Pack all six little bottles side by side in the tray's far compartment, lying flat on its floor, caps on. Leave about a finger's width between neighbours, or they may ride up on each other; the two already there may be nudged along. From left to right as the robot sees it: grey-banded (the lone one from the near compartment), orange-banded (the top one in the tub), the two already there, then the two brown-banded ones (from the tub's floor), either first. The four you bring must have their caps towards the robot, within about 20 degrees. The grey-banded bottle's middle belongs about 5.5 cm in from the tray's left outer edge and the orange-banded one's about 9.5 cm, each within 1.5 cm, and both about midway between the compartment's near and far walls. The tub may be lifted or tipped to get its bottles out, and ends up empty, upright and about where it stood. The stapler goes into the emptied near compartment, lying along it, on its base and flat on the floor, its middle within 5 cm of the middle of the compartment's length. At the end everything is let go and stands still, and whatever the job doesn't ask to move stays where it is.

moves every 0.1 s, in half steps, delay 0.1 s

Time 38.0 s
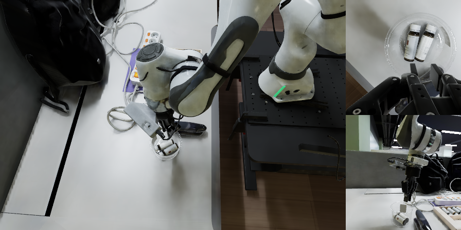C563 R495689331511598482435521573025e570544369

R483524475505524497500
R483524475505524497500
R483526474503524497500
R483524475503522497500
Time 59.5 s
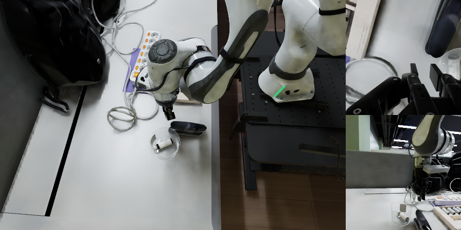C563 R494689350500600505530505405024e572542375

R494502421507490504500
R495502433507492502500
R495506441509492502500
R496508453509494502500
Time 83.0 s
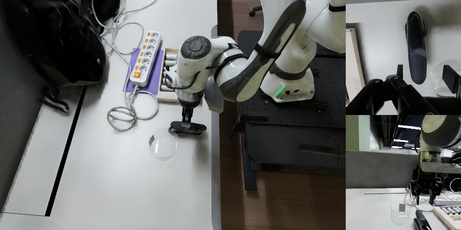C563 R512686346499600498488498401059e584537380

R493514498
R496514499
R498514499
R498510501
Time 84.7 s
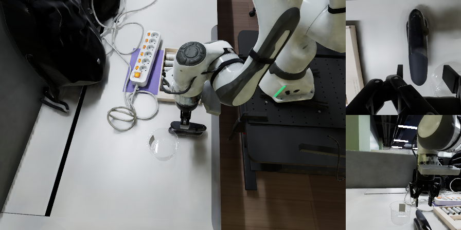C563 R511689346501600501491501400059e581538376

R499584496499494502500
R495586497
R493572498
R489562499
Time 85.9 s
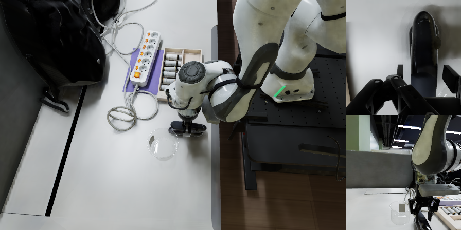C563 R512706345501600501495501400059e570546366

R487524497
R489520497
R489516497
R491514498
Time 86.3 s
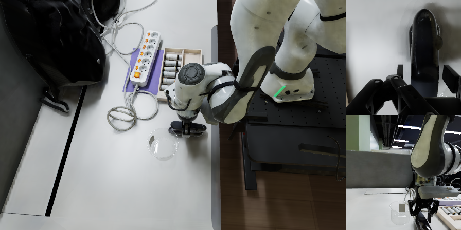C563 R512708345501600501494501400059e568547365

R494512500
R496506499
hold
hold
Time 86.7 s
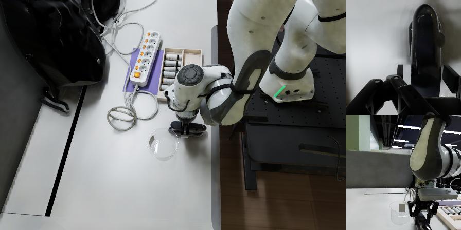C563 R511710345500600500494500400059e566548365

R502496499
R502496499
R502496501
R502496501
R502496501
R502496501
R502496501
R502496501
R502496501500498500460
R502498501500498500460
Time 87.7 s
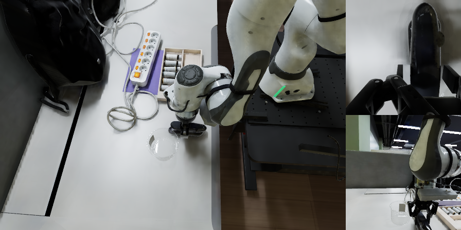C563 R511710345500600500494500400056e566548365

R502498501500498500460
R504498501500500500460
R504498501500500500464
R504498501500500500464
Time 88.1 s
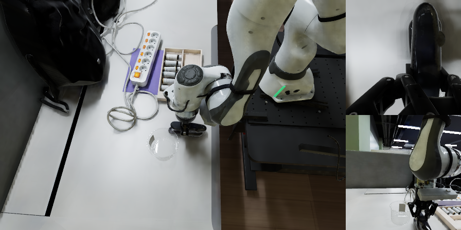C563 R510710345500600500494500400037e566548365

R504498501500500500464
hold
R502472499
R499444498500496500490
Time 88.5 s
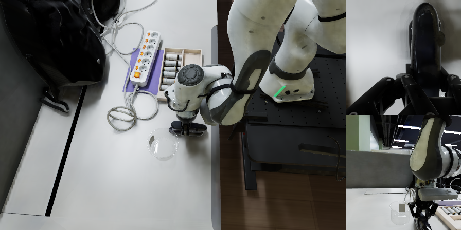C563 R511710345500600500494500400037e567548365

R498402499500480500490
R499368498500466500490
R501352504500454500490
R507346511500448500490
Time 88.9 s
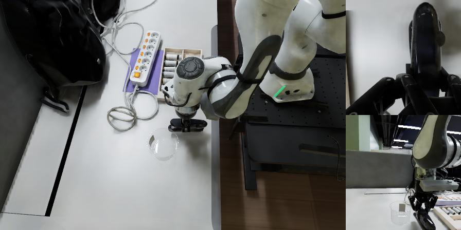C563 R510699345500600500505500400037e574543370

R511382543500446500490
R514420571500448500490
R513456573502458499490
R512482586502462499490
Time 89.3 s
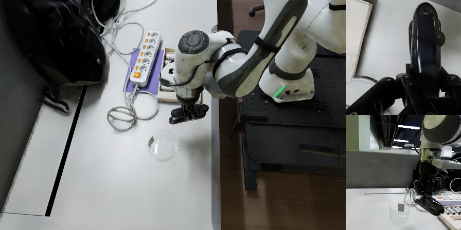C563 R511683349500600499530499405037e587536382

R509492591502462499490
R505494592502462499490
R501494597502460501490
R499492599501460502490
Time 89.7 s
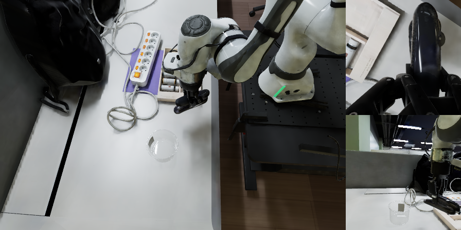C563 R514683362501600499547499412037e590534388

R498492596501462504490
R496492596501460504490
R497492598501460504490
R494492595500460506490
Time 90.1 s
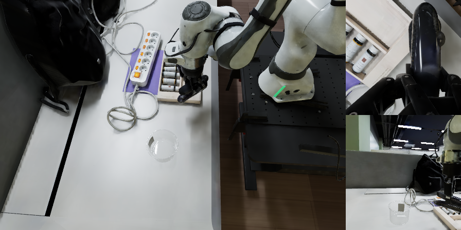C563 R516684376503600500563498423037e593534393

R494492597500460506490
R493492599500460506490
R492492597502462506490
R493494599502460506490
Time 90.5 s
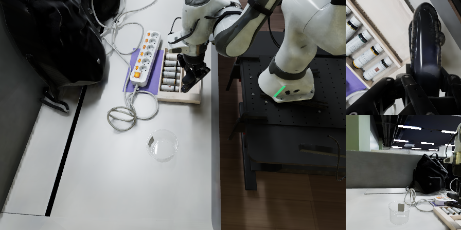C563 R518684392502600499579498439037e595534397

R491496601502458506490
R491496593502462506490
R490512589502460506490
R488524580502458506490
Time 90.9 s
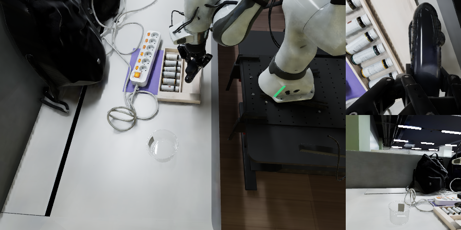C563 R520685403502600499588498453037e595534400

R487530568503462505490
R482540550503468503490
R478542535505474503490
R476540527507478502490
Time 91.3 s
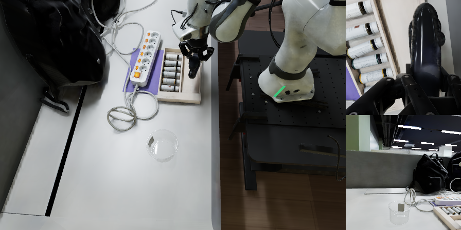C563 R521689410501600496595498470037e592534400

R474536527509482502490
R472528528511486501490
R468522527509488504490
R465518524509490504490
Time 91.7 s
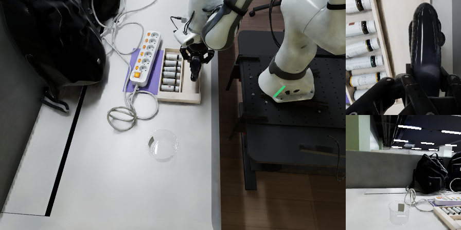C563 R523695411502600497598498479037e584536394

R465518524507490504490
R465518526507490502490
R466512528507494502490
R468506527507496502490
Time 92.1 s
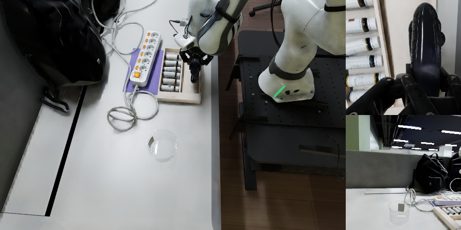C563 R522698411502600497599498484037e579537390

R467502525505498505490
R469498523505500505490
R468498521505500505490
R468496521505500505490
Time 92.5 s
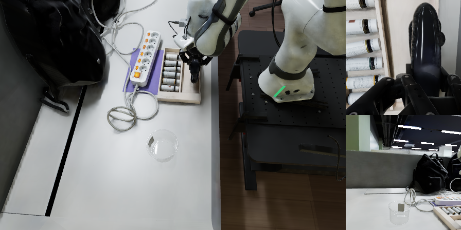C563 R522699412502600498599498485037e577538389

R474498517
R483500513
R492502508
hold
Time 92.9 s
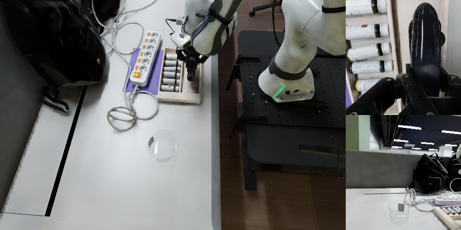C563 R518698414500600500599500485037e576539388

hold
hold
R501498498
R501498498
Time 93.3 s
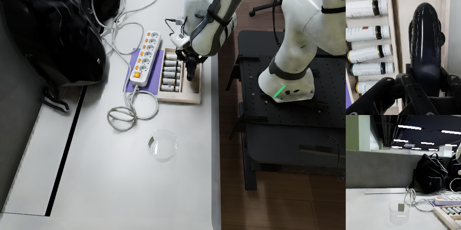C563 R518698414500600501599500485037e575539388

R501498498
R501498498
R501498498
R501498498
R501498498
R498512494498502501490
R497524490
R498532492
R498536499
R495536505
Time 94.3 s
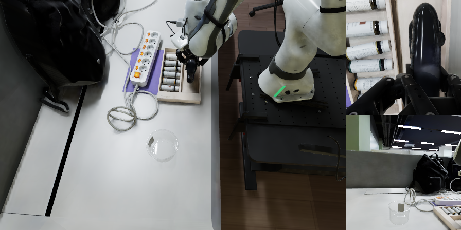C563 R518700412499600498599501484037e573540387

R494534508
R494532510
R496530509
R496530507
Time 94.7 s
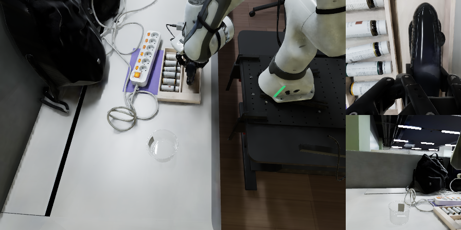C563 R518704412499600499599501484037e568542386

R496526507
R495520505
R497514505
R497510505
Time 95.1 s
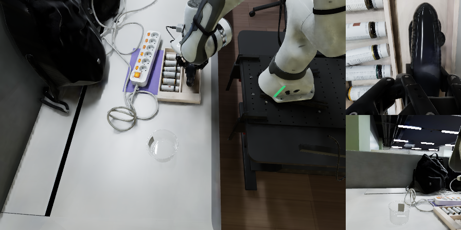C563 R518706413499600499599500484037e565544386

R497508503
R497508503
R499508502
R499506502
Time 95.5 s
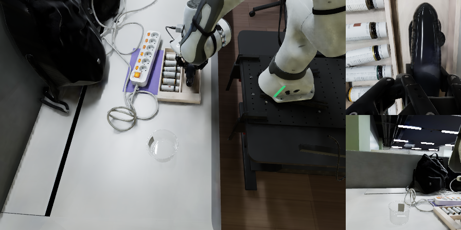C563 R518707413500600499599500484037e564544385

R501504502
hold
hold
hold
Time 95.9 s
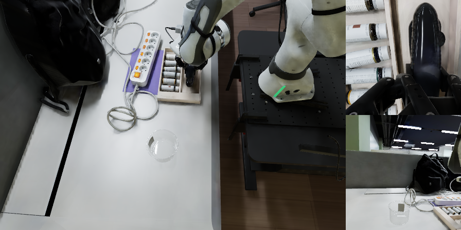C563 R518708413500600500599500485037e563545385

R499498498500502500516
R499498498500502500516
R499498498500502500516
R501498498500502500509
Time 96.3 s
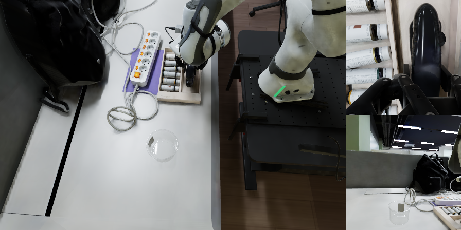C563 R517708413500600500599500485048e563545385

R506500498
R506500498
R506500498
R506500498
R506500498
R506500498
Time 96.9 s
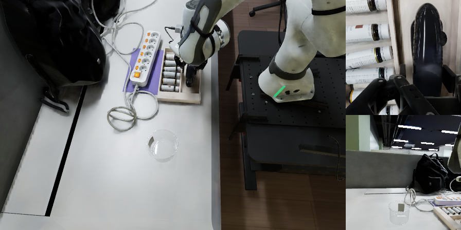C563 R517708413500600500599500484052e563545385

R506500498
R503472497
R501446498
R496402499
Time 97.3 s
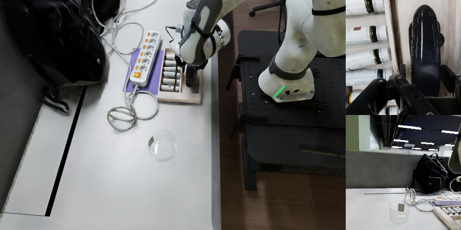C563 R517707414500600501599500483052e565544385

R492368492
R485346491492500500500e704434633
R482330494490500501500e716450646
R476320504492500500500e712468639
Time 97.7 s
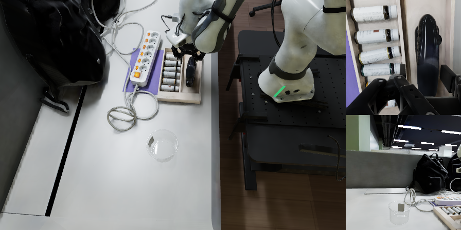C563 R514693416501600503599500484052e580538391

R482356509495502503500e666484605
R476358519495502503500
R489408520
R494444516
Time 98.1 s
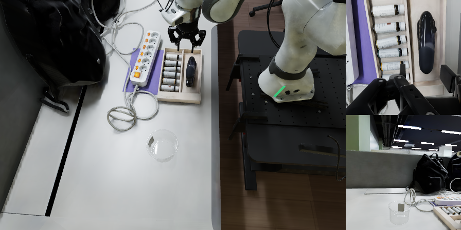C563 R511673415499600498599501483052e602534406

R498474515506498498500
R502490514507498496500
R502496516509498496500
R502496516507498496500
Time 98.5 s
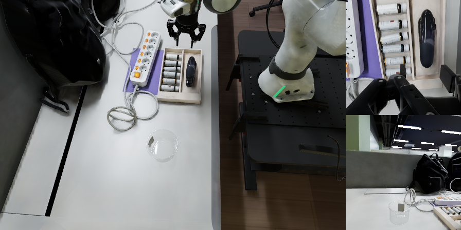C563 R510668415498600497599501483052e608535409

R500496516507500496500
R497496513
R496496509
R497500505
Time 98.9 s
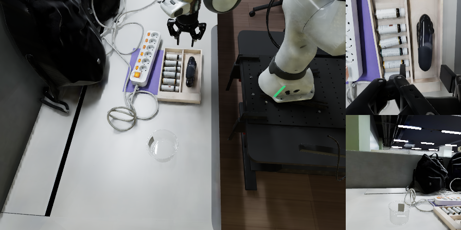C563 R511667417500600499599500483052e608535408

hold
hold
hold
hold
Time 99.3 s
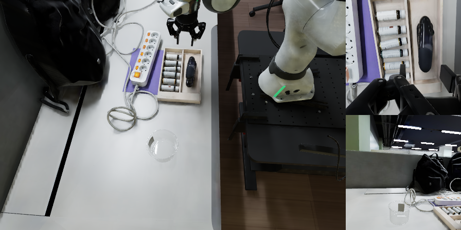C563 R510667417500600500599500483052e607534408

hold
hold
hold
hold
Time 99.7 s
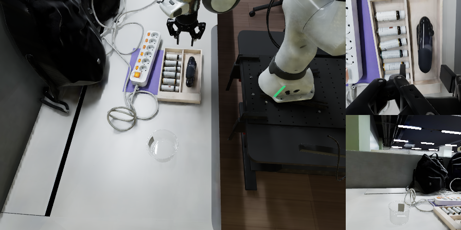C563 R510668417501600500599499483052e607534408

hold
hold
hold
hold
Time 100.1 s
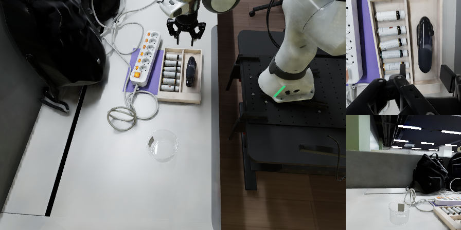C563 R510668417501600500599499483052e607534408

hold
hold
hold
hold
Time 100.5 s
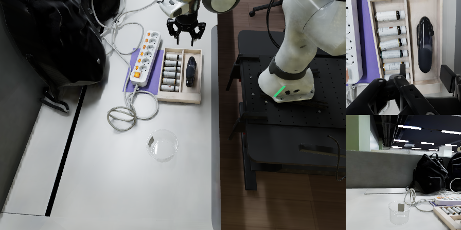C563 R510668417501600500599499483052e607534408

done
